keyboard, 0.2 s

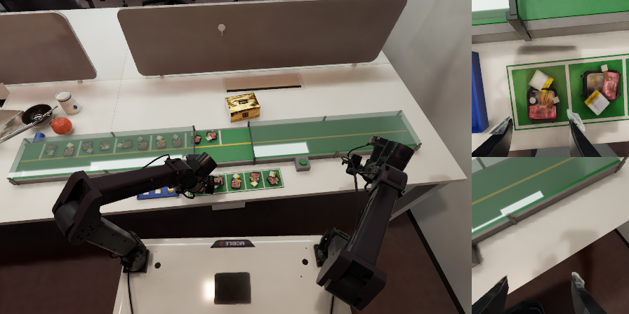R 422 699 404, 26 77 58, 91 0 -41, 57. L -130 822 399, -1 94 35, 100 1 0, 56. Camera 866, 1 84 54, 100 -1 0

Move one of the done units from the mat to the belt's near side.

L> f4 w3 k1 x1
